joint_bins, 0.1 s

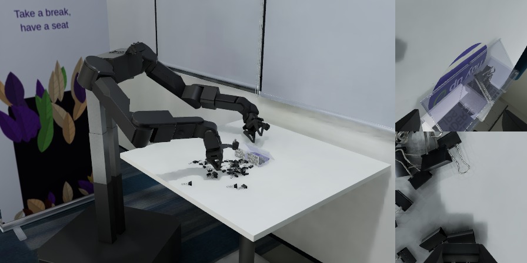R joints -62 28 81 -81 -79 -35 64, 517 -122 53, 16 15 -98, 27 -96 -10, 23. L joints 45 -29 -29 49 113 35 -58, 598 264 58, 40 -72 -56, 62 -24 75, 60. Camera 987 -1670 802, -32 88 -34, 94 34 0

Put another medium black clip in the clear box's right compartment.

127 123 126 135 127 138 125 49 128 128 128 128 128 128 128 154
